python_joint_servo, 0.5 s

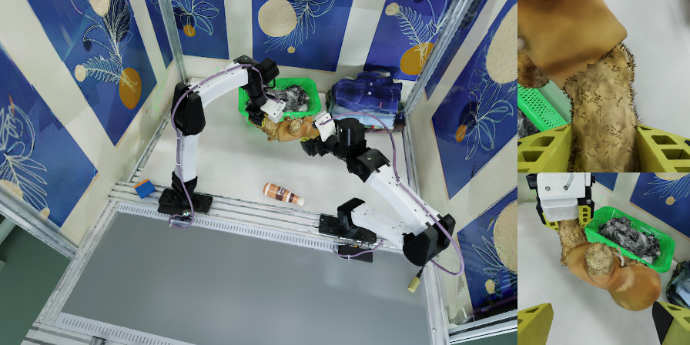R joints 43 34 39 -25 2 -14, 203 -129 277, 71 61 -35, 70 -68 24, 75. L joints -36 107 107 -78 10 82, 303 52 208, 6 -26 -96, -88 44 -17, 40. Camera -502 -85 981, 58 12 -81, 20 -98 0
right.servo_j([0.755, 0.595, 0.685, -0.444, 0.037, -0.247])
right.gripper.move(0.075)
left.servo_j([-0.622, 1.866, 1.869, -1.357, 0.173, 1.425])
left.gripper.move(0.040)

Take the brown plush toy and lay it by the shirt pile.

right.gripper.move(0.074)
left.servo_j([-0.629, 1.866, 1.891, -1.367, 0.217, 1.438])
left.gripper.move(0.000)
